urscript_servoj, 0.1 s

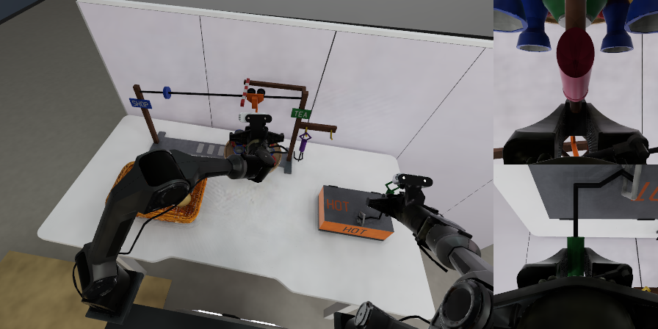R joints -23 75 -29 87 16 -102, 326 -379 170, 76 -3 -65, 2 100 -2, 17. L joints -48 126 -90 -87 -55 62, 498 31 211, 94 18 -27, -19 98 1, 18. Camera -95 -26 758, 62 8 -78, 17 -98 3
servoj([-0.4045, 1.3012, -0.5122, 1.5111, 0.2827, -1.7843]) # right
rq_move(210) # right
servoj([-0.8449, 2.1979, -1.5752, -1.5265, -0.9627, 1.0860]) # left
rq_move(209) # left

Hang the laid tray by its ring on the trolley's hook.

servoj([-0.4138, 1.2816, -0.5267, 1.3507, 0.3128, -1.6288]) # right
rq_move(255) # right
rq_move(255) # left
